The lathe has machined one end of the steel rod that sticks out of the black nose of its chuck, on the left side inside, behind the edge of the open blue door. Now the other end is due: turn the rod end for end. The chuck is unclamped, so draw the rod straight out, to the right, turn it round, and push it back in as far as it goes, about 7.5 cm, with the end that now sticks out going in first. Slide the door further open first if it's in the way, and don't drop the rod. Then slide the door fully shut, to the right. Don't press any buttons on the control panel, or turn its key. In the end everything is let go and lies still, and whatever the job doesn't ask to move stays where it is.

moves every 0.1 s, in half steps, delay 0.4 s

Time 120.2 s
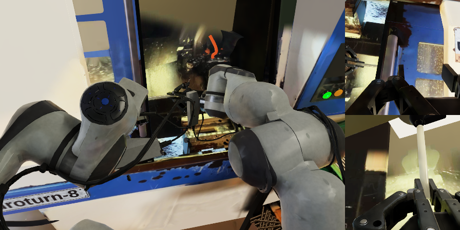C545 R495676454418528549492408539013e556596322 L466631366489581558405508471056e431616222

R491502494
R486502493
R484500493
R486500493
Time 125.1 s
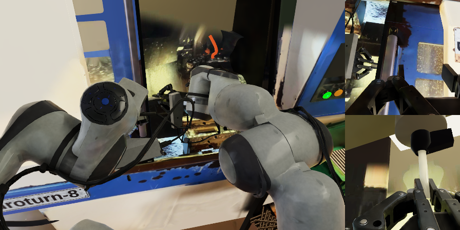C545 R479676450418530549491409541013e551597321 L466632366489581558405508471056e431616222

R455500488501490506490
R455500488501490506490
R455500490501490506490
R455500490501490506490
R455500490501490506490
R455500490501490506490
R455500490501490506490
R455500490501490506490
R455500490501490506490
R455500490501490506490
R455500490501490506490
R500500500500500500490
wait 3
R498500500500500500514
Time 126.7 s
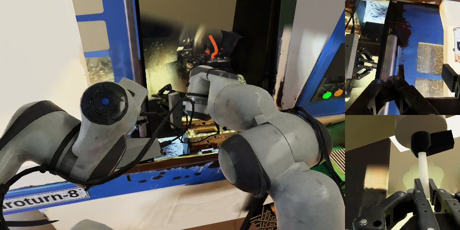C545 R478676450418529548492409541013e550597321 L466631366489581558405508471056e431616222

R498500498500500500513
R498500498500500500513
R498500498
hold
R498504502502500500500
R498504502
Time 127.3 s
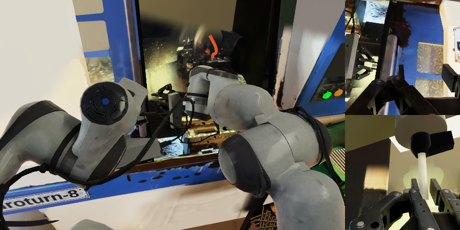C545 R478676450417529548492409541024e550597321 L466631366489581558405508471056e431616222

R498504502
R499504504
R501504504
R501504506
R501504506
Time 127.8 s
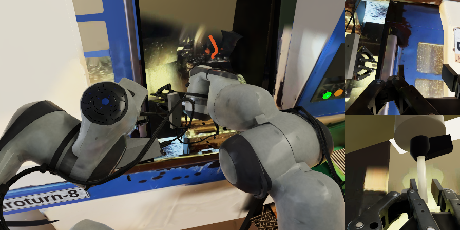C545 R477675449417529548492409541026e551596321 L466631366489581558405508471056e431616222

R501504506
R501504506
R501504506
R501504506
R501504506
R501504506
R501504506
R501504506
R501504504
R501504504500502502475
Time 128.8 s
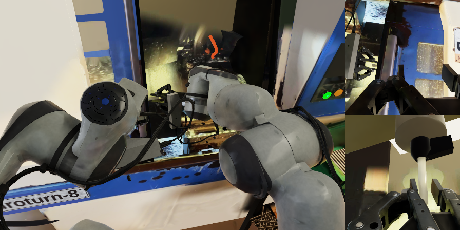C545 R477676449417529548491409541026e550596321 L466631366489581558405508471056e431616222

R501502504500502502475
R500502502500500502477
R500502502500500500488
R500502502500500500488
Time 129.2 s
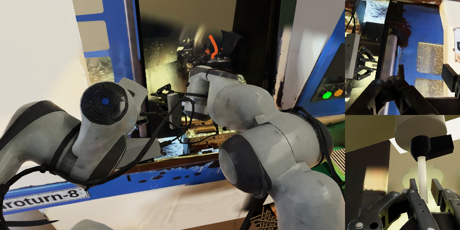C545 R477676449417529548491409540025e550596321 L466631366489581558405508471056e431616222

R500502502500500500488
R500500500
R500500498500498500490
hold
R497500496
R495500495
R491500496
R489500494
R487500494
R483500495
R480500494
R478500494
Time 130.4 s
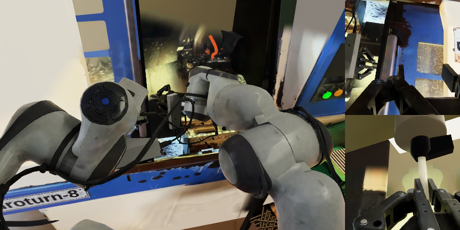C545 R477676449418529549492409540012e550596321 L466631366489581558405508471056e431616222

R476500494
R475500495
R473500495
R473500495
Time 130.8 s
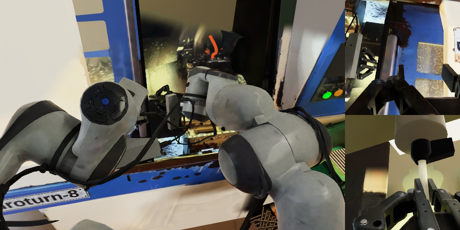C545 R476676449417529549492409540012e550596321 L466631366489581558405508471056e431616222

R471500496
R473500497
R475500497
R477500498
